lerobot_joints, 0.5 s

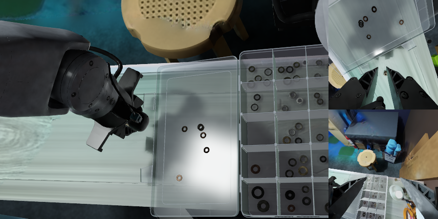R joints -36 -28 47 -122 145 48 -80, 454 -191 297, 54 11 -83, 15 -99 -4, 82. L joints 154 88 -99 -99 -67 -1 -19, 368 145 39, -1 -4 -100, -91 41 -1, 19. Camera 152 -187 866, 27 31 -91, 9 -95 -29
{"right_j1.pos": -35.8, "right_j2.pos": -27.6, "right_j3.pos": 46.9, "right_j4.pos": -121.6, "right_j5.pos": 145.2, "right_j6.pos": 48.4, "right_j7.pos": -80.1, "right_grip.pos": 99, "left_j1.pos": 154.0, "left_j2.pos": 88.0, "left_j3.pos": -99.4, "left_j4.pos": -98.5, "left_j5.pos": -66.5, "left_j6.pos": -0.5, "left_j7.pos": -19.4, "left_grip.pos": 23}

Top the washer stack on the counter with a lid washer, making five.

{"right_j1.pos": -35.8, "right_j2.pos": -27.6, "right_j3.pos": 46.9, "right_j4.pos": -121.6, "right_j5.pos": 145.2, "right_j6.pos": 48.4, "right_j7.pos": -80.1, "right_grip.pos": 99, "left_j1.pos": 158.5, "left_j2.pos": 86.4, "left_j3.pos": -110.8, "left_j4.pos": -96.0, "left_j5.pos": -94.1, "left_j6.pos": 13.8, "left_j7.pos": -15.1, "left_grip.pos": 24}
